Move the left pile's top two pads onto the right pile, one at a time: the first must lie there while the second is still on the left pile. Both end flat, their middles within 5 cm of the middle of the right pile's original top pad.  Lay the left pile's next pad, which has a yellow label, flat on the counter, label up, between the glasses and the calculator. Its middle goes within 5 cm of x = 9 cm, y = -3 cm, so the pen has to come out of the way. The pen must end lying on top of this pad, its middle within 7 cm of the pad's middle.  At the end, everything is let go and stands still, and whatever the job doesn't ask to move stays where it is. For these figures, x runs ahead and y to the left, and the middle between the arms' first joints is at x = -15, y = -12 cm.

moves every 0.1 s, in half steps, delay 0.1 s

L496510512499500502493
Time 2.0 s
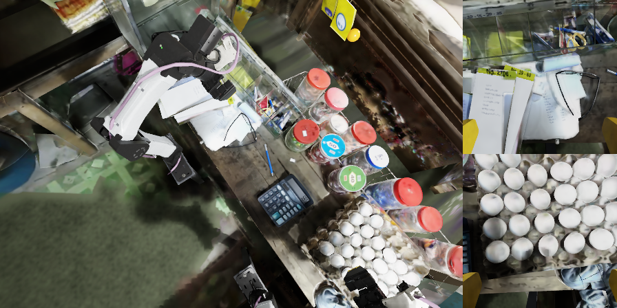C578 R590667195540589524555498417095 L492666343540588527556499417095

L490522525498498506493
L478550559494496511475
L471574587490498515479
L465594608489500517466
L466602613489504514477
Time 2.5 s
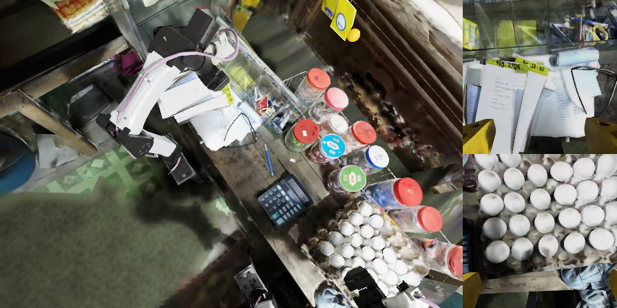C578 R590667195540589524555498417095 L486676355530592524562500421057

L464600612491508508465
L461598612493510505477
L458596610496512502473
L458598607497512500485
L455600605500514497485
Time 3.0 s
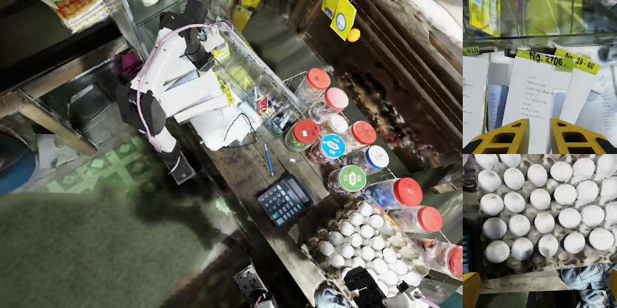C578 R590667195540589524555498417095 L474697377522596517563499422006

L453604603500514497494
L453604601502512497500
L454602599504512495500
L471582587505512494500
L484564577506510492500
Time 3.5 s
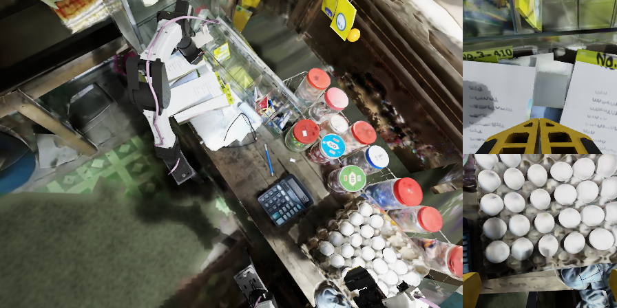C578 R590667195540589524555498417095 L463720395521597512560497420000

L504532559509510492500
L512512543509508492500
L513500526506504492500
L510498516503502493500
L508500509501502493500
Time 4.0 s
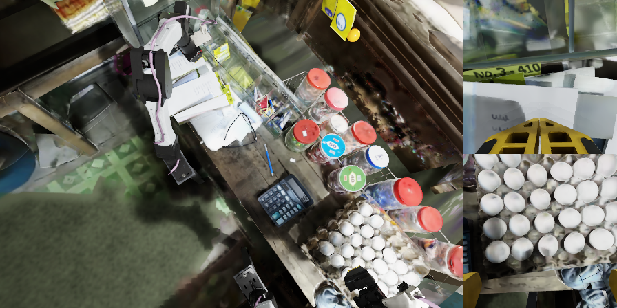C578 R590667195540589524555498417095 L462725402522596516558500419000

L508500506498502493500
L509500505498502493500
L507500503498502493500
L506502499497502495500
L502502497
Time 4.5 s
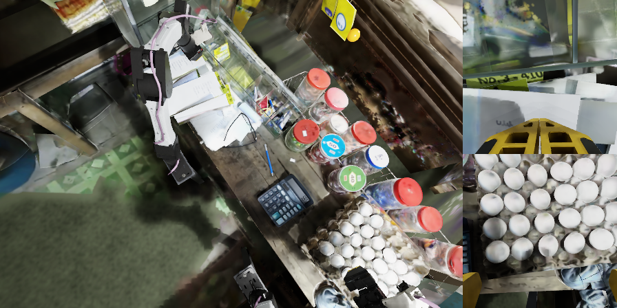C578 R590667195540589524555498417095 L463724403524596516557500418000

hold
L498500496
hold
hold
hold
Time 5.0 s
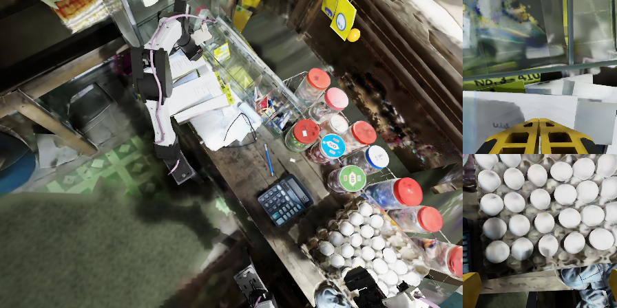C578 R590667195540589524555498417095 L464725403525596515557498418000

hold
L502502507
L507502511
L515504522500496500500
L523506529
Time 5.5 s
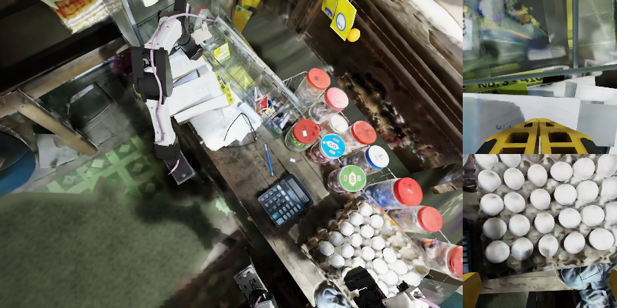C578 R590667195540589524555498417095 L464725404525596515557498418000

L527510527
L528512520497496500500
L525510507
L522508502
L514504498
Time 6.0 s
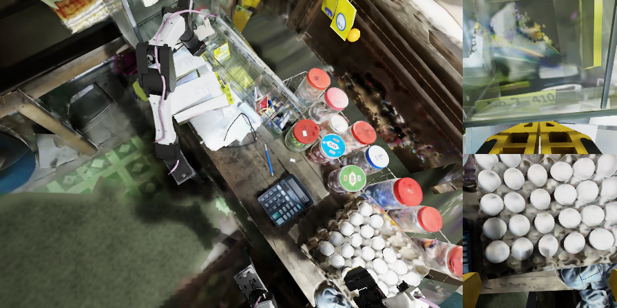C578 R590667195540589524555498417095 L466726409525595516558498419000

L510502497
L510502497
L510502497
L510502497
L507502498
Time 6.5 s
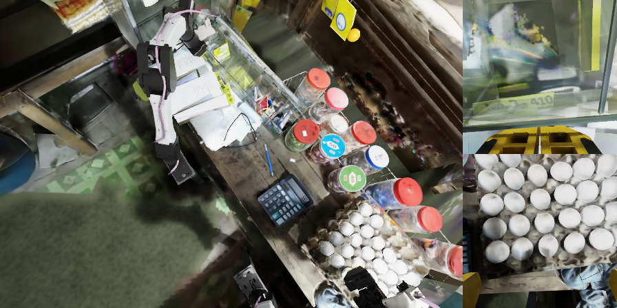C578 R590667195540589524555498417095 L467726409526595515559497419000

L503502500
hold
hold
L500508500
L498516499
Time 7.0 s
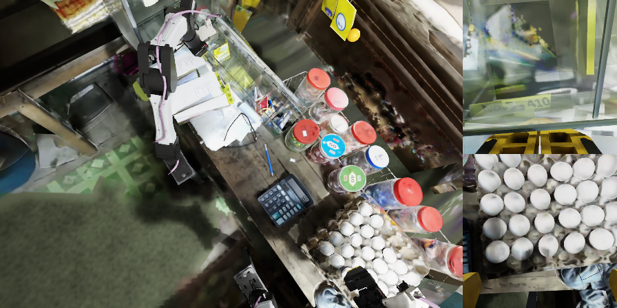C578 R590667195540589524555498417095 L468727409525596515559497420000

L496522499
L494528498
L495524496
L497520498
L496514499
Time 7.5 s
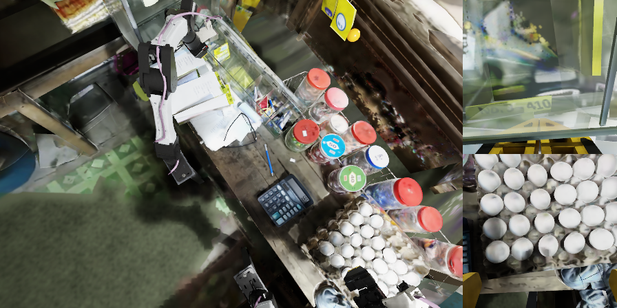C578 R590667195540589524555498417095 L468729409525596515559497420000

L496514499
L496514499
L496514499
L497514498
L497512498
L498510496
L497508495
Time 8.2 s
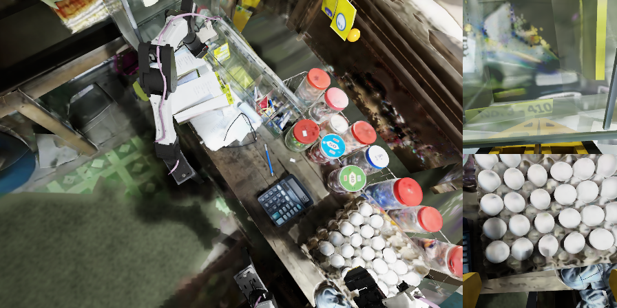C578 R590667195540589524555498417095 L468729409526595516559498420000

L495506493
L496506492
L496506492
L496506492
L489506488
L482508483
L476506478
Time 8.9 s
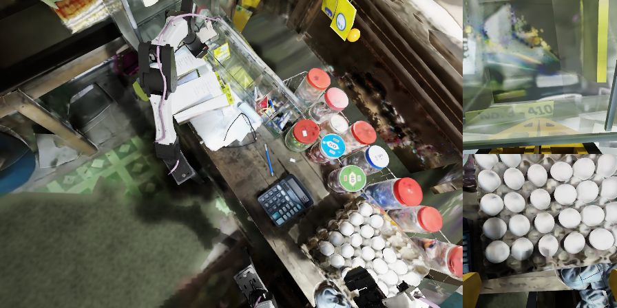C578 R590667195540589524555498417095 L468730409526595517559498419000

L467504474
L467504474493498505500
L469502475492498507500
L470502476491496508500
L470502476489496507500
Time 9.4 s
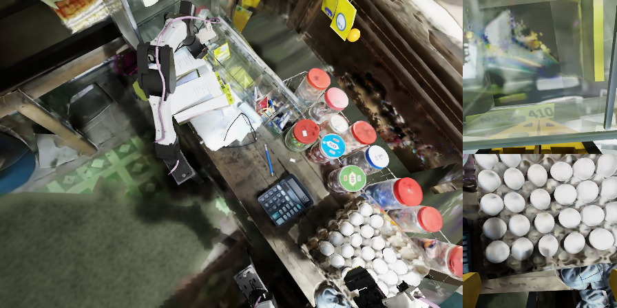C578 R590667195540589524555498417095 L468730410528594520557500418000

L470502476489496507500
L470502476489496507500
L470502476489496507500
L472502478489494507500
L476504478491496508500
L484506482492496507500
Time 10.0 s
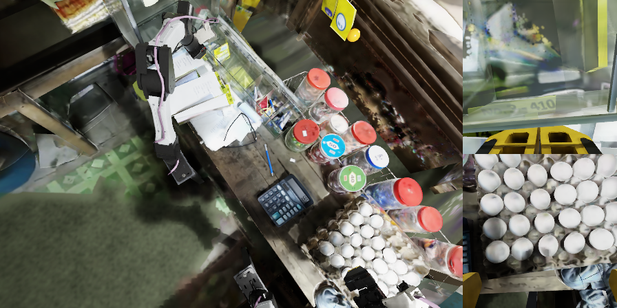C578 R590667195540589524555498417095 L466729409528594519558499419000

L490506484493498505500
L493504487493498505500
L494504488493498502500
L494504488493498502500
L496504489
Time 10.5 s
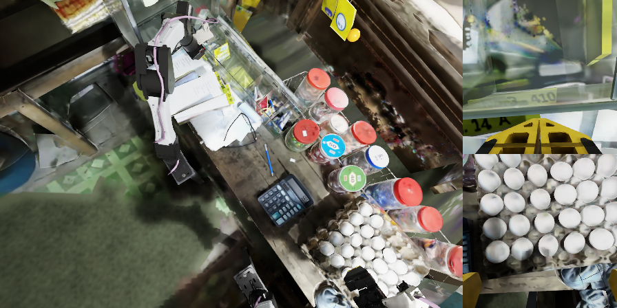C578 R590667195540589524555498417095 L465729408526595518558500419000

L497504490
L501504493
L501504493
L496504489
L490504487
L478504480
L469504475
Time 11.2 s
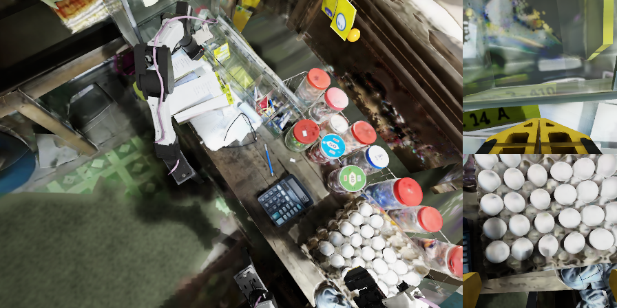C578 R590667195540589524555498417095 L463729407525595517559499419000

L461506472
L460506473
L462486474
L465466477
L476450476
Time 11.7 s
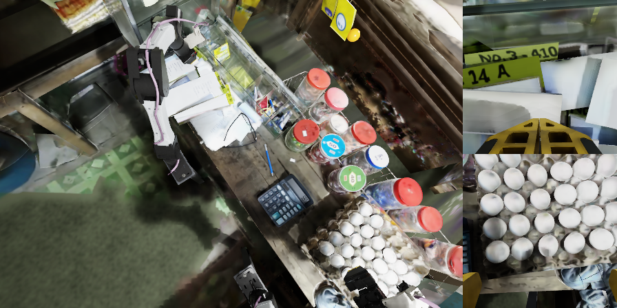C578 R590667195540589524555498417095 L454729400524596514561497421000

L491436480504506498500
L508418455506508492514
L519400431510508487507
L511398403507500478507
L498406391504494470500
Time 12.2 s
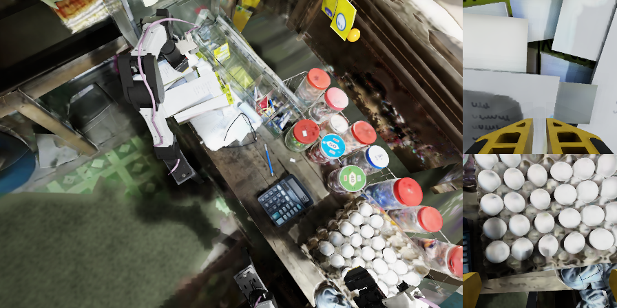C578 R590667195540589524555498417095 L448720383520598503562490422006

L473424402500476452508
L455438415497462436505
L440448447500446423508
L434452473505436417506
L432460502512432415509
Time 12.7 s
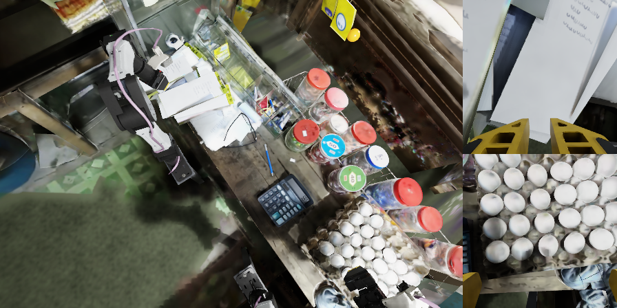C578 R590667195540589524555498417095 L430712359547588503578460452019

L427470521512428415506
L415482539518424417509
L399482555523420423507
L386484560531414433507
L376488559533410437500
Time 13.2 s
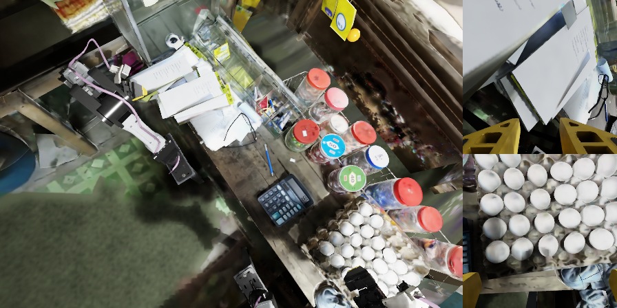C578 R590667195540589524555498417095 L410716354575557533561421498032

L376504552536406439500
L376518547538404443500
L391538546537406445500
L405556545536410449500
L430546549532434469500
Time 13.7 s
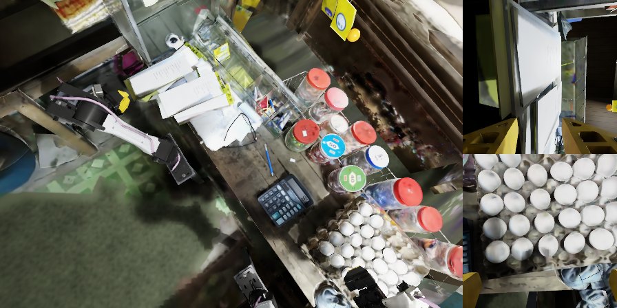C578 R590667195540589524555498417095 L394725355561522576516403516033

L444530550529452490500
L453504547526470506500
L459494539522478510500
L464492535520484511500
L469492532517488511500
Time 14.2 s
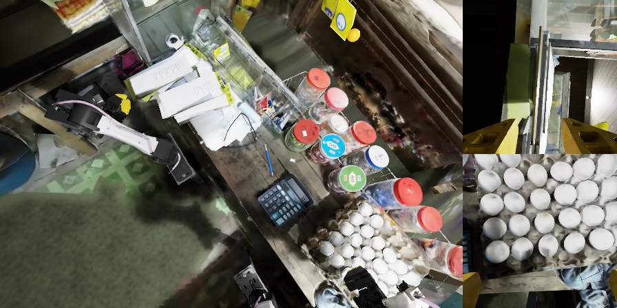C578 R590667195540589524555498417095 L390730357549513586504401513033

L471494530516490512500
L472494529516490512500
L474494526514490511500
L481492521512492507500
L487494513507494503500
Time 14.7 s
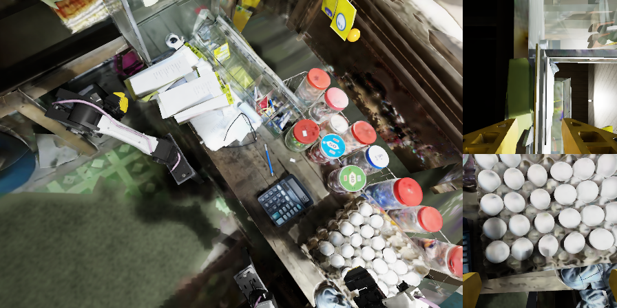C578 R590667195540589524555498417095 L387730360546511588509401508033

L492494507504496501500
L496498502
hold
hold
hold
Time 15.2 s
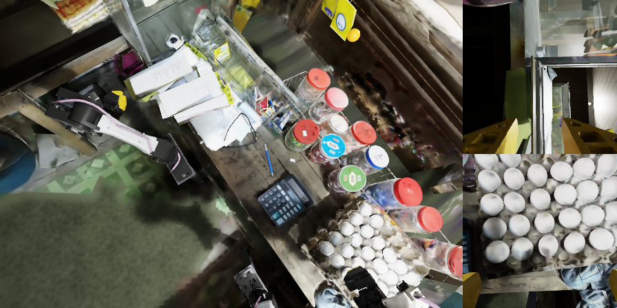C578 R590667195540589524555498417095 L386729361544509589509401506033

hold
L513506500498504499500
L523514500498506499500
L536516516497514498500
L547518527497520498500
L545514531497520498500
L534508527497518500500
L516504515499510502489
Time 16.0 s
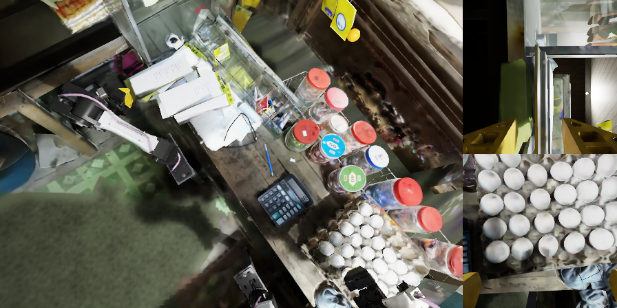C578 R590667195540589524555498417095 L394731366554509584507400506033

L505502507499506502489
L501504498497502500471
L501504496497502500477
L501504496497502500490
L504506495498502503490
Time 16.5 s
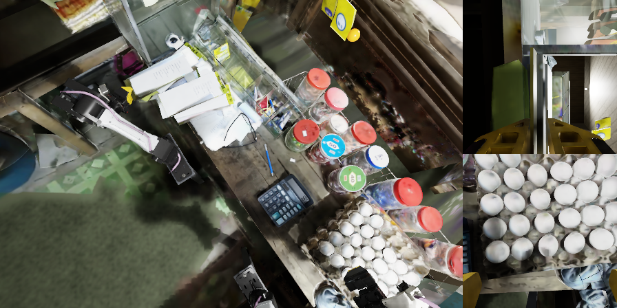C578 R590667195540589524555498417095 L394731368555508583507400506011

L504506495499502504490
L504490495
L502476497501504506490
L513442490501504506490
L524410483501504506490
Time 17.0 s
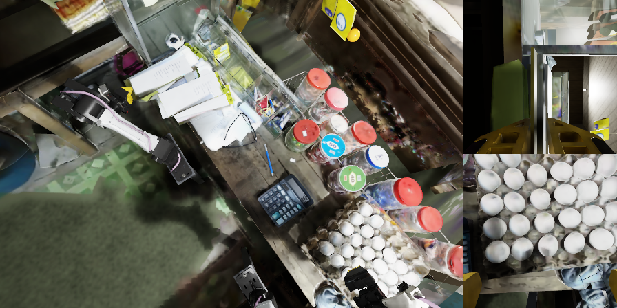C578 R590667195540589524555498417095 L394730368555508583505400506011

L564408462501504506490
L599426441499506504491
L629458422497506498491
L635476418500506497491
L624484422
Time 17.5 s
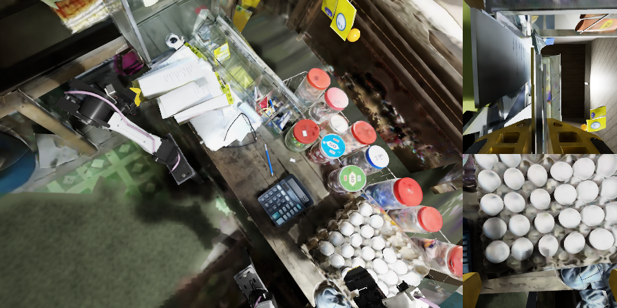C578 R590667195540589524555498417095 L414720357558509581506400507010

L612488431504504501491
L573500453505502504491
L547516471505500507491
L518520487507500508491
L508520493503498505491
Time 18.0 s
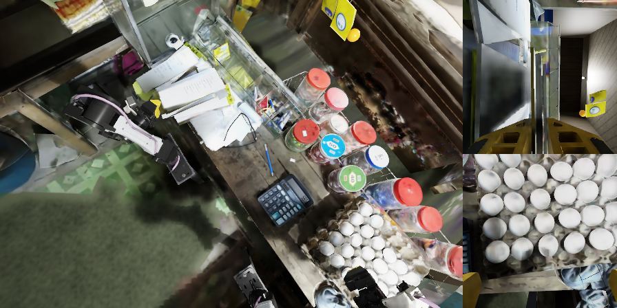C578 R590667195540589524555498417095 L429721348560508580507400505010

L501512496
L501502496
L502496497
L504494495499498494491
L504494495498498493491
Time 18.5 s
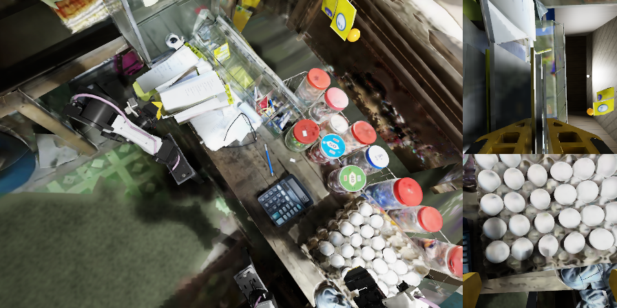C578 R590667195540589524555498417095 L429723348559509580510401503010

L504494495498498493491
L504492495498498493491
L504492498498500493491
L503494500
L501496498
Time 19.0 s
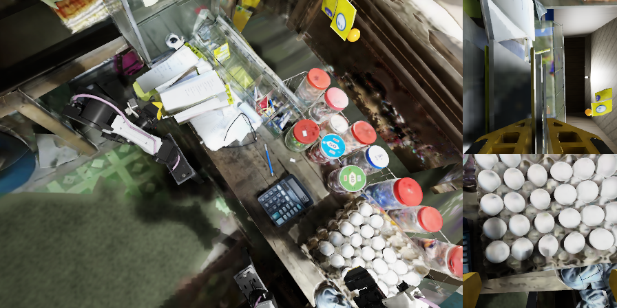C578 R590667195540589524555498417095 L429723347559508580508400504010

hold
hold
hold
hold
hold
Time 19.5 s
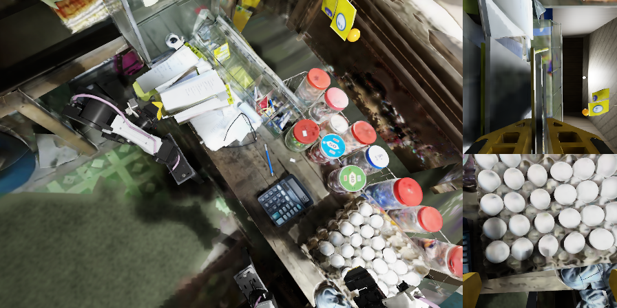C578 R590667195540589524555498417095 L430722347559507580507400504010

L499508502
L498514503
L498524503499500504508
L495532503498498509500
L495528503494498521514
L498522503489500527511
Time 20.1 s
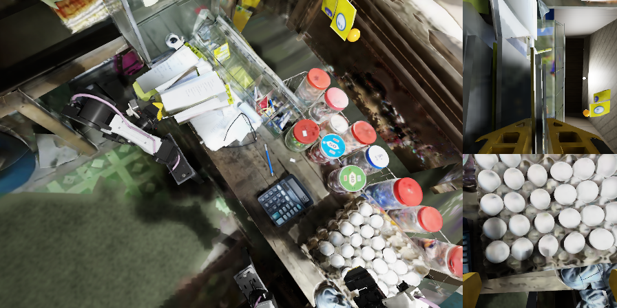C578 R590667195540589524555498417095 L430726347559509581506400507014

L493514502487500536507
L483516502486500537500
L468522495487500526500
L457524486492500517500
L441518478497500510500
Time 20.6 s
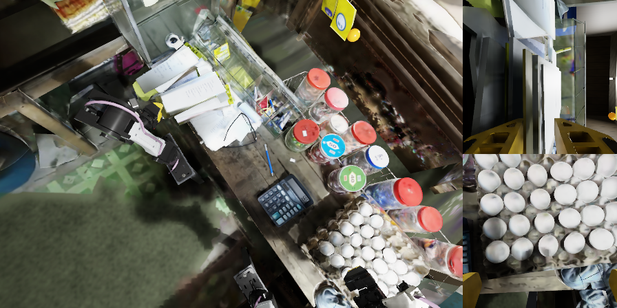C578 R590667195540589524555498417095 L427727345556525579522404516022

L433508472500502510500
L422496479503506510506
L416488487504508508506
L409486514506504502510
L410484536509500495506
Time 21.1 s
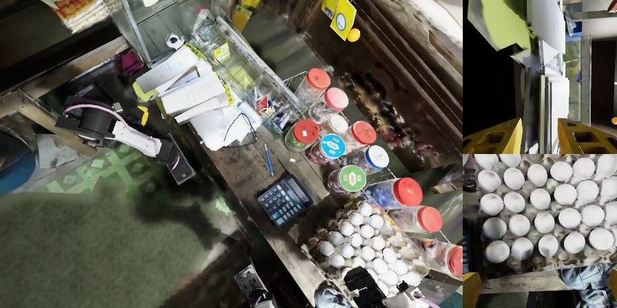C578 R590667195540589524555498417095 L408728343554527580524404516030

L423488564514492483500
L432490589520484472500
L452502592518484474500
L460514586515484481500
L467516563510486490500
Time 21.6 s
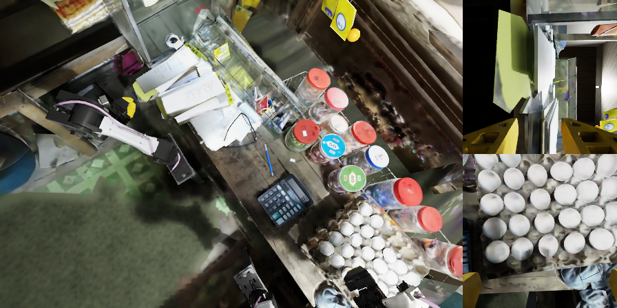C578 R590667195540589524555498417095 L397730355554514583510401510033

L473516547510488497500
L478512531509490502500
L483508522506494505500
L486504517506496505500
L490502515505496507500
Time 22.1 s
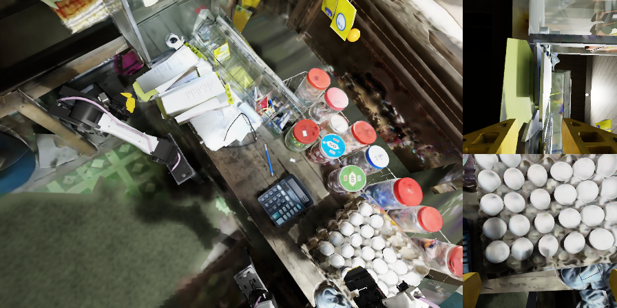C578 R590667195540589524555498417095 L394732360551511585505401510033

L492502514507496508500
L493502512507498508500
L496498512505498507500
L497498507505498504500
L496498505
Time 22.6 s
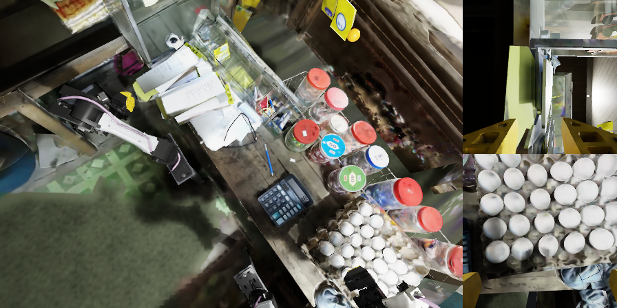C578 R590667195540589524555498417095 L394732361550511586507401508033

L497496500
hold
hold
hold
L511500506499506502500
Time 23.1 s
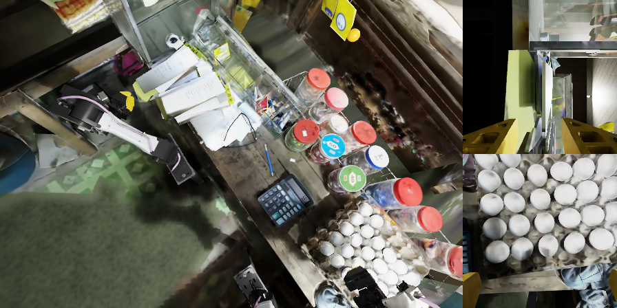C578 R590667195540589524555498417095 L393732362549510586508401507033

L522502515500512500500
L539504528500520500500
L553508540497528500500
L555512544495528496500
L550514543494526495500
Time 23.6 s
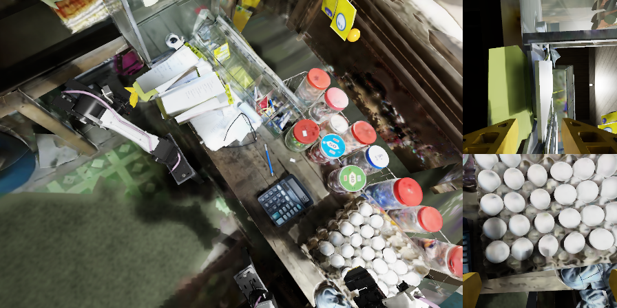C578 R590667195540589524555498417095 L400731368559510580512401504033

L532514528492518494500
L519514518492512494500
L508514506492506494481
L503514500492504494481
L502512497491502493489
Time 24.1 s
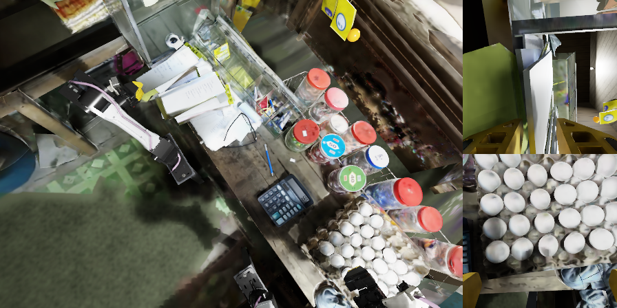C578 R590667195540589524555498417095 L405732372566511574512401503015

L502512497492502494500
L502512497492502494500
L502512497492502494500
L502510497494502495486
L502506497495502496486
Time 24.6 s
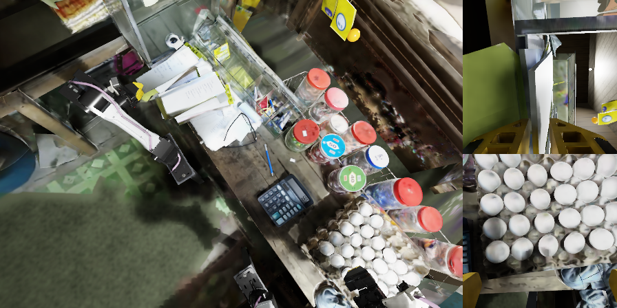C578 R590667195540589524555498417095 L405733372566510574510401505006

L502478497497502498495
L502456497
L507424491
L512396484502502507496
L542398451504504508496
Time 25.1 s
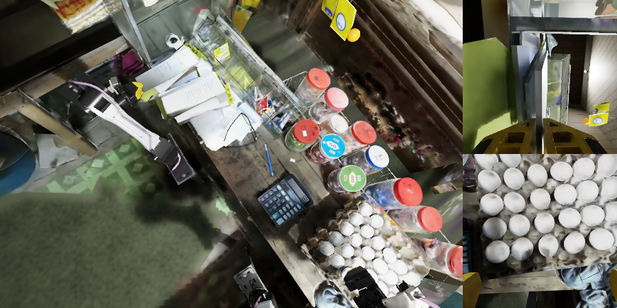C578 R590667195540589524555498417095 L405726372567510574507401508004

L568420418503502505497
L589456389501502498497
L595476378
L591486386506504505497
L586490395510506510497
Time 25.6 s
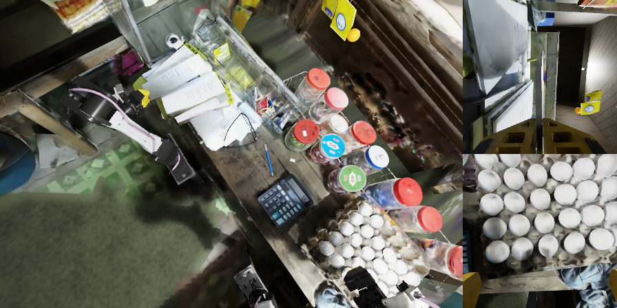C578 R590667195540589524555498417095 L421718353567509574503401510004

L561504426511506512497
L542518451510506510497
L522524476508506512497
L511528486505504509497
L506518492504502508497
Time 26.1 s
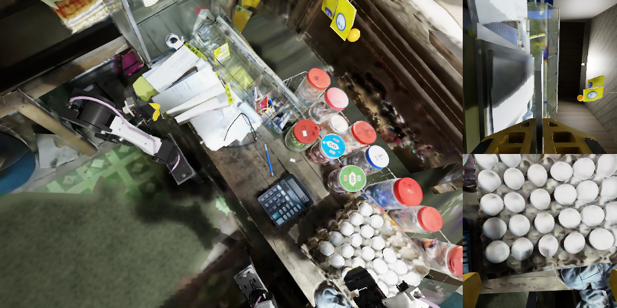C578 R590668195540589524555498417095 L429720343568509573506400506004

L505510494503502505497
L505502494
L505500494
L504500495
L504500495
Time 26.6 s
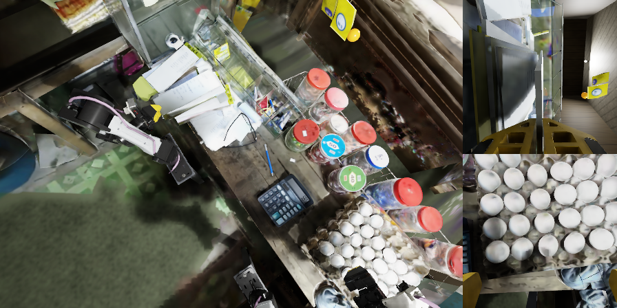C578 R590668195540589524555498417095 L429721343569509572508400505004

L502500497
L504498498
hold
hold
hold
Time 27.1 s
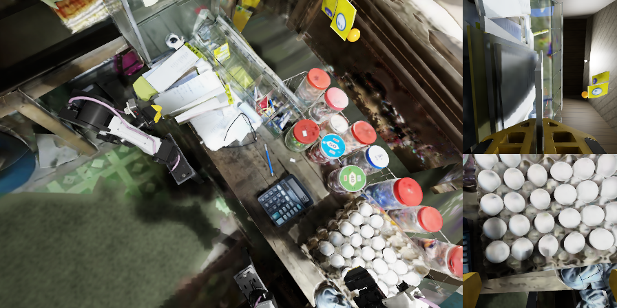C578 R590668195540589524555498417095 L430721343569509572508400505004

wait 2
R494508513499494502500 L500504500
R489516530496488505500 L499508502
R476534562494472511495 L499516502499498502514
R466550588490462515495 L499524502498498503500
R459566606485456519492 L502524501491498508508
R456572613485452519495 L499522502484498513500
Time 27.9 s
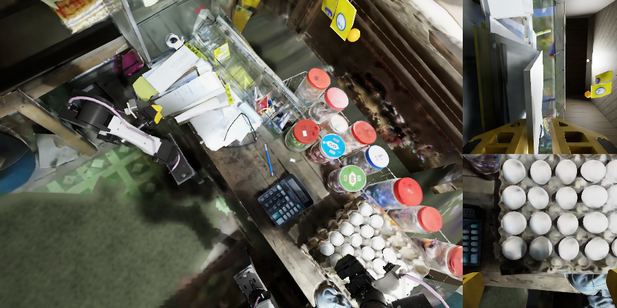C578 R584674208528592527571499429088 L430723343568511572510401506016

R452572615486452514493 L496516499481498521500
R450572614486452512495 L490516497480500528500
R446572616485452509493 L476516488482500519500
R446574616487452507495 L467518481486500512500
R446576613488454506493 L454514471489500504500
